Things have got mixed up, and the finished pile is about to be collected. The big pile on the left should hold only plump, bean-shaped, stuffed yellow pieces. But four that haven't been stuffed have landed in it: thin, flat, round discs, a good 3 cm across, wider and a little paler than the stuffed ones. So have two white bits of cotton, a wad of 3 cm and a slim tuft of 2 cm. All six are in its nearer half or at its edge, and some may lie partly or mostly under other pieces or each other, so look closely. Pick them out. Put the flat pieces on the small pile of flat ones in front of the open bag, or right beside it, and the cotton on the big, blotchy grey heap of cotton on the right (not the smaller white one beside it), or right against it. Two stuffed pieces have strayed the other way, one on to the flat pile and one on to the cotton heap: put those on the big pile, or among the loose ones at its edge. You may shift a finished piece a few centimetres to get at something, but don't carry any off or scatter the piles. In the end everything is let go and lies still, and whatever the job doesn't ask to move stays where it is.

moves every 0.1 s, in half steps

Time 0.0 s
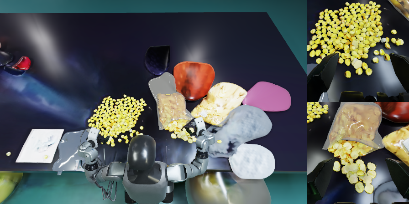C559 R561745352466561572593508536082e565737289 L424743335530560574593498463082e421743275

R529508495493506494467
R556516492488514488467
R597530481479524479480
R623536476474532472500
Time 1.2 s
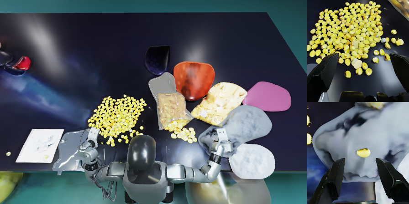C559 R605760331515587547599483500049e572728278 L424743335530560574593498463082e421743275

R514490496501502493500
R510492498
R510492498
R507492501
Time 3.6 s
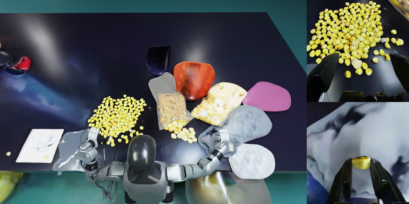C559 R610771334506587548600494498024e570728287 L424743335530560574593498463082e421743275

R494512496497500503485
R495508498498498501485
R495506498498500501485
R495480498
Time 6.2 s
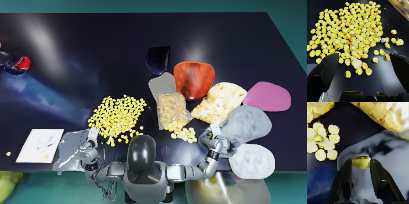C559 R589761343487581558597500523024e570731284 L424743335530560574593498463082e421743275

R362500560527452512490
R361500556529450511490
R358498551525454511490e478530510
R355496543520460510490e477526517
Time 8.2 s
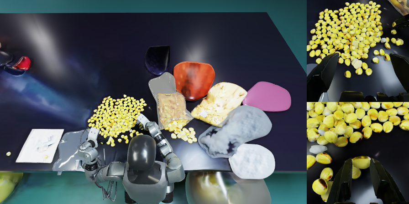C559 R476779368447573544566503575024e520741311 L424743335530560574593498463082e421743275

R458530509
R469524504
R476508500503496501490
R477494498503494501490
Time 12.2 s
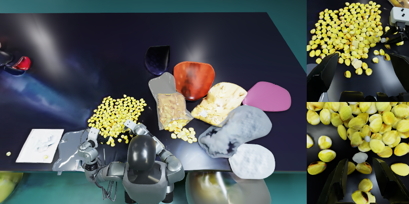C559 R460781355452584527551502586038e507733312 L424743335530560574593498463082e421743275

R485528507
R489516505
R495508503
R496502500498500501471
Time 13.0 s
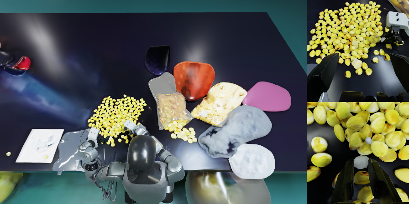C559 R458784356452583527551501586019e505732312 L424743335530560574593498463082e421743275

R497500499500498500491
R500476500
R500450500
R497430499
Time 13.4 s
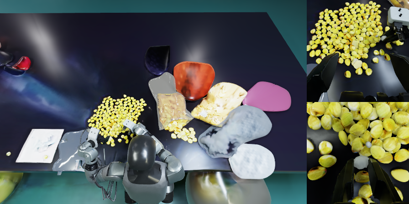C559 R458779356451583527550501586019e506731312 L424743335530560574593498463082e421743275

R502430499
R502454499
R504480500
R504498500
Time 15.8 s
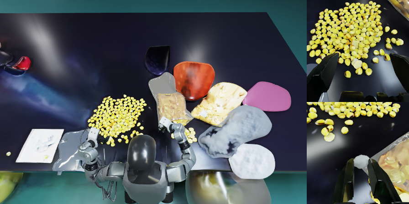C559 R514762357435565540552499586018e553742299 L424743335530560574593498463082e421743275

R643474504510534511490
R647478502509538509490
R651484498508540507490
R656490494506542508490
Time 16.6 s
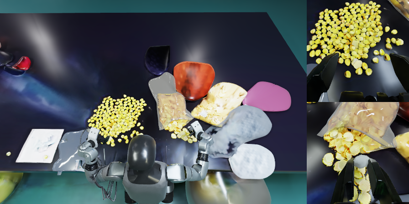C559 R562761353459560569586501551018e564741282 L424743335530560574593498463082e421743275

R627500474489564501490
R625504470487564501490
R627508465487564500490
R627508461487566500490
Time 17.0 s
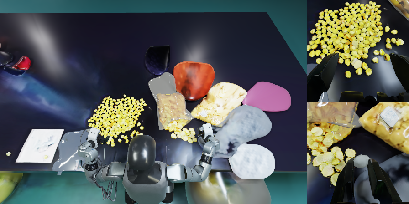C559 R581761350484564575598504517018e565739281 L424743335530560574593498463082e421743275

R626510457486566498490
R625510455487566500490
R625508455486564498490
R611514459488556499490
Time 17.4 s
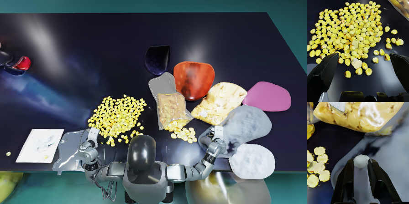C559 R600762344512569571598504481018e566737283 L424743335530560574593498463082e421743275

R597520462488546499490
R580532467491528500490
R571536473495514498490
R548538480497506497490
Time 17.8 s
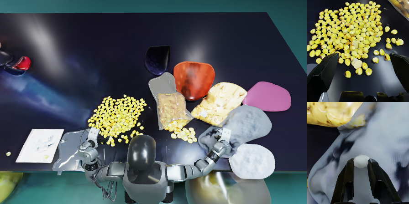C559 R611768341521572566594504466018e567735286 L424743335530560574593498463082e421743275

R531532486
R519518489
R513510490
R510504489497502497515
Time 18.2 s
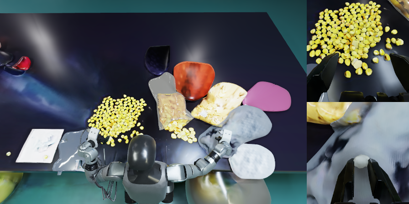C559 R613770341521571567594503466020e567734287 L424743335530560574593498463082e421743275

R510502489497502497515
R509502487497502497510
R509504487
R508502488
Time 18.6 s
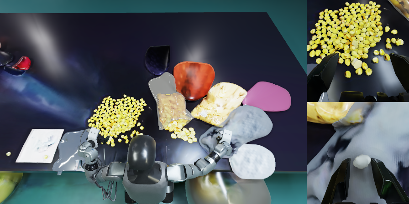C559 R614770341522572566594502466031e567734287 L424743335530560574593498463082e421743275

R505502491
R504502494
R503502497
hold
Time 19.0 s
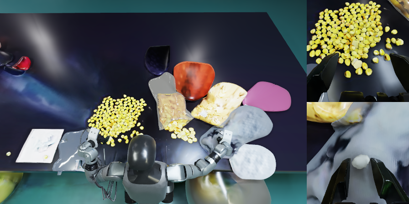C559 R614770340523572566594502466031e568734286 L424743335530560574593498463082e421743275

hold
hold
R495476494
R490450487
R450458510496482502514
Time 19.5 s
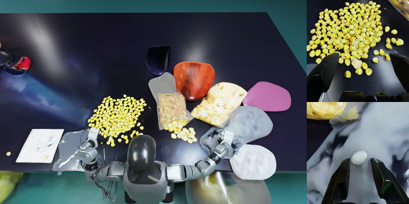C559 R614767337524574563593500464034e568734285 L424743335530560574593498463082e421743275

R413474540494464501514
R378502556487450500507
R362518560483444501500
R354524550481442502500
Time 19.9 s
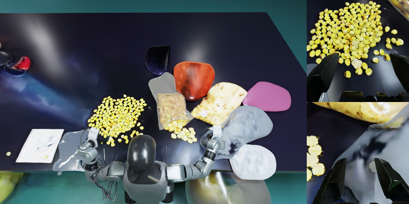C559 R595768345507580560600498491044e567735285 L424743335530560574593498463082e421743275

R351524536481442502500
R353526515481442502500
R354524504483442501500
R377520500486450502500
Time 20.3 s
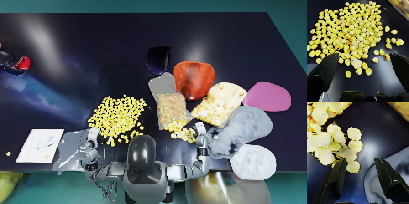C559 R572773347489587549597499524044e566736287 L424743335530560574593498463082e421743275

R398514499488460503500
R439504502495476503500
R469498504499488503500
R485494507502494504500
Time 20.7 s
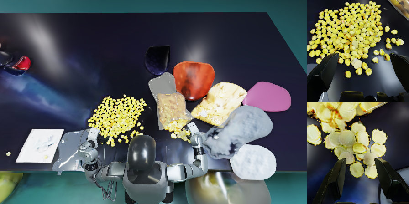C559 R563775346484589542593500536044e565737288 L424743335530560574593498463082e421743275

R489492510504496505500
R491492509504498505500
R492492510505498502500
R493492508
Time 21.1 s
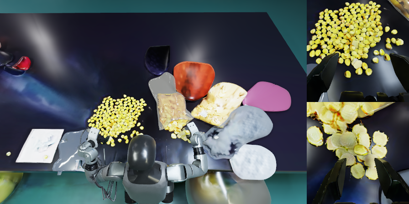C559 R562774347482589543593501537044e565737289 L424743335530560574593498463082e421743275

R495494504
R499496503
hold
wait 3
R498502501498488496494
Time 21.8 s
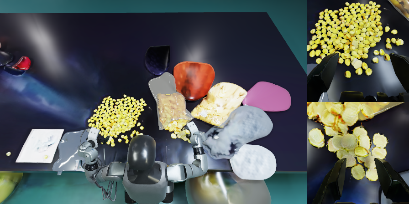C559 R562774347482588544593501538043e565737289 L424743335530560574593498463082e421743275

R499504503498476492494
R498508501496466486500
R500510500495462485500
R500510500495460485500
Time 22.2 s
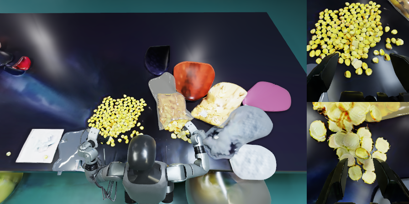C559 R561774348479590538583496555039e567734289 L424743335530560574593498463082e421743275

R503510501495460485500
R503510501496458482500
R503508501496458482500
R504510500496460482500
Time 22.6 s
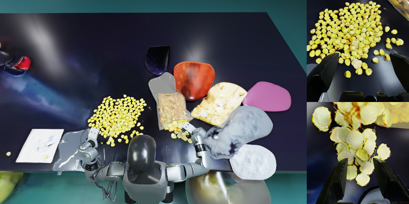C559 R561776348479593531566490574039e568731291 L424743335530560574593498463082e421743275

R505508502496460482500
R506510499496460482500
R506508499496460482500
R506508499496460482500
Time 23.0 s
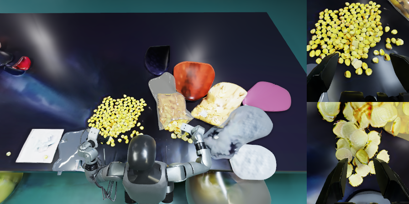C559 R561777349480595525545486588039e568729293 L424743335530560574593498463082e421743275

R507508501496460482500
R507508501494460483500
R509510500494460483500
R508510498496460482500
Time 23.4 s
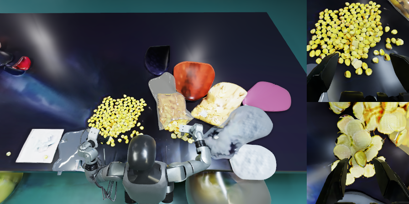C559 R561778350484597518520485597039e567728296 L424743335530560574593498463082e421743275

R509510496495460480500
R508512498497466484500e498484514
R507514501496472486500e496488515
R506526499497486493500
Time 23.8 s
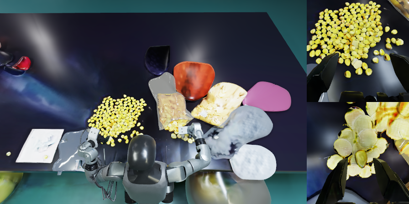C559 R561780350489599513499486599039e567726298 L424743335530560574593498463082e421743275

R503532501
R505522502
R505508502
R505502502501500497469
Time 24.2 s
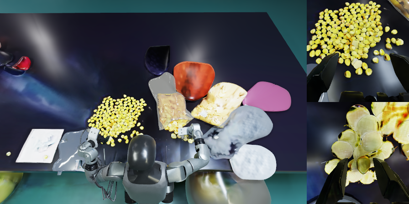C559 R561783350489599512498487599032e566727299 L424743335530560574593498463082e421743275

R503500503502500499469
R503500501502500499483
R504502498500502500494
R504502500500502500494
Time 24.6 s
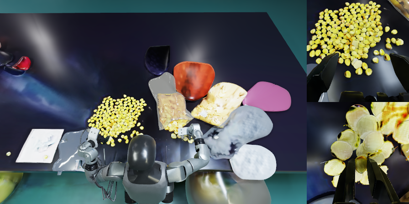C559 R561783350489599513497487599016e566727299 L424743335530560574593498463082e421743275

R503500501500502500493
R503474501
R498448501
R495430503
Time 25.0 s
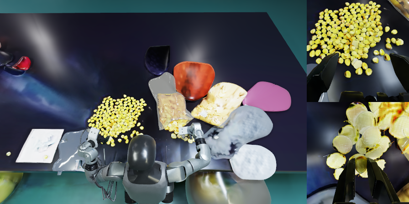C559 R562778350491599513498487599016e567725298 L424743335530560574593498463082e421743275

R493426503
R495452503
R494478501
R496494500
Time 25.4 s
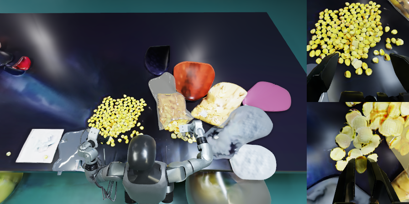C559 R562771350490599513498487599016e568722298 L424743335530560574593498463082e421743275

R498494501e503488501
R498496501e503488501
R498498501
hold
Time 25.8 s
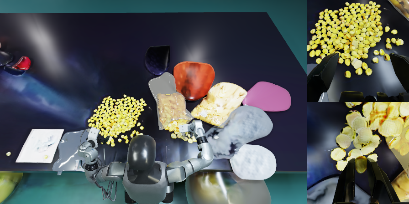C559 R561771350490599513498487599016e568721298 L424743335530560574593498463082e421743275

hold
hold
R477494506502506508490
R453490509502512514490
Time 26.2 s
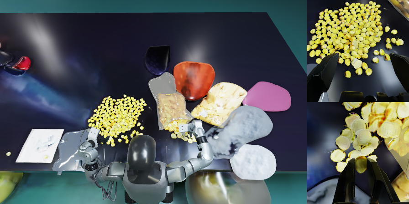C559 R559770351488598513500487599015e568721298 L424743335530560574593498463082e421743275

R413480516505522529490
R387472522504528538490
R368470524506534546490
R364470526504536547490
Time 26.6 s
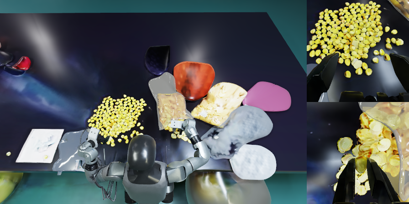C559 R539767354468593519520487597015e564726302 L424743335530560574593498463082e421743275

R363476524504538547490e463532530
R365482523504540547490e452542529
R364496517500526533490
R362506516496510520490
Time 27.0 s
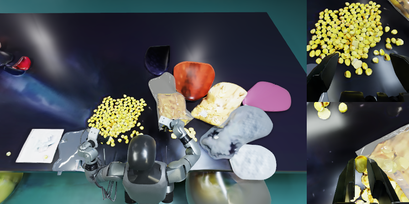C559 R513765358449581528540493592015e554733308 L424743335530560574593498463082e421743275

R365520514494500505490
R369538508491496500490
R374546508493496499490
R374548510495494498490
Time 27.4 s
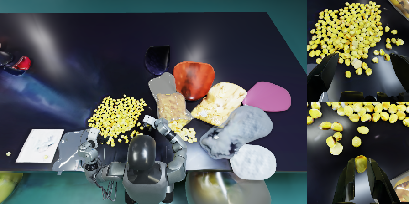C559 R487770359444580522537501593015e536735316 L424743335530560574593498463082e421743275

R395546511497494497490
R415542511498496496490
R439544511
R447542509
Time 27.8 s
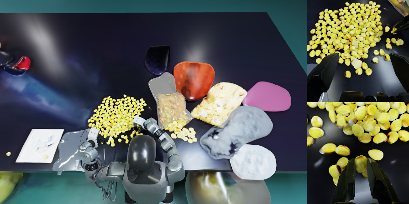C559 R472777361444581518536504593015e521733317 L424743335530560574593498463082e421743275

R468536508
R483530506
R493516503
R492504502505496497490
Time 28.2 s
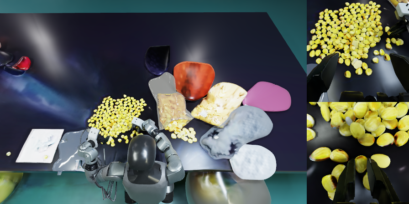C559 R470783361444581519537504593015e516732317 L424743335530560574593498463082e421743275

R491496500505494497514
R491494500504494498514
R490494498504494498510
R490494498504494500500
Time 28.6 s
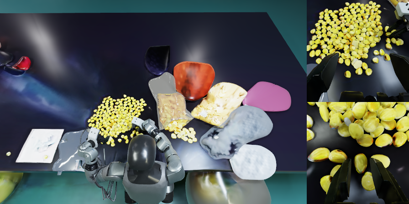C559 R469783362444581519537503593028e516732317 L424743335530560574593498463082e421743275

R492496497504496498500
R495498498
hold
hold
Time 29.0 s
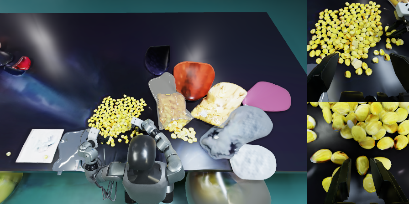C559 R468782361445581519535502594028e516732317 L424743335530560574593498463082e421743275

hold
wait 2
R507474497
R515446495
R550438490502490508532 L517514514497508503460
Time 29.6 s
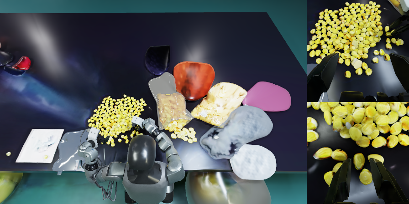C559 R472777362445581520535501594035e521733317 L424743336531560574593499463075e421743276

R583448484500482515532 L533530529496516506460
R609456478504474522518 L559554550492530510460
R612454475505468529500 L575570562488540512471e505502540
R615450473506472528500 L578574563478540519484e495484555
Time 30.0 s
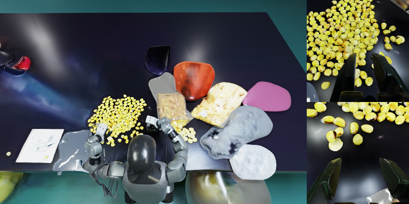C559 R494772360436575514524502597059e543735313 L433751345538565566585503448023e422744282

R619448476506478526500 L579572556471540522495
R622450474502504510500 L568566548464534528500
R630452475499528494500 L560568538457528531500
R630454471495542485500 L549566530455524532500
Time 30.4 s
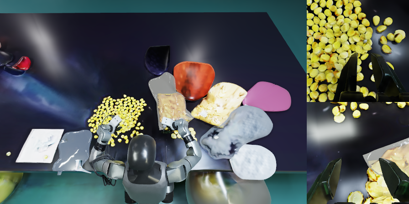C559 R519766354437575517529502596059e559732304 L447760355538581544571504430020e422737297

R628456471494546483500 L541568527455522532500
R606464477496540486500 L527558520463518528500
R585468485498532490500 L521546517470514525500
R548478493500518496500 L508528507483508517500
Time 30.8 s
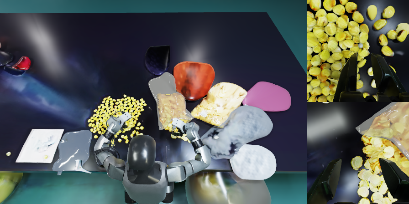C559 R536761350449582526548502588059e567727296 L453769359529593521563498422020e428732310

R524486500502510499500 L500512504495502509500
R509492500 L495500504
R512494501 L499494507
R509496500 L502492508
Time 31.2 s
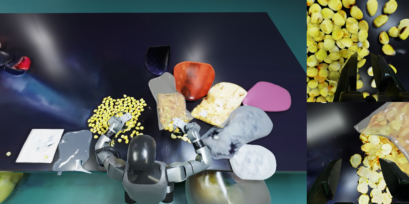C559 R537760350449582528549501587059e568727295 L453771359527595519563498422020e429731311

R512496501 L502490508
R507498501 L502492508
R504498500 L502492508
L500494504
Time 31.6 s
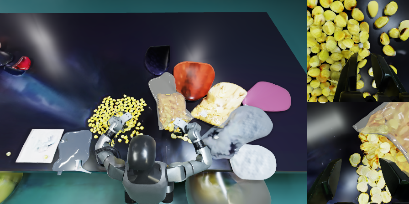C559 R538759350449581529551501586059e568726295 L453770360527594520562499422020e429731311

hold
hold
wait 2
L503520505
L505540511
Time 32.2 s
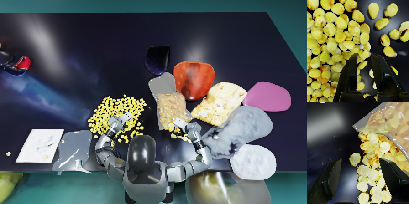C559 R538760350450581529551501586059e568726295 L453771361527594521562500422020e430732311

L504550509
L501544506
L503536505
L504534505
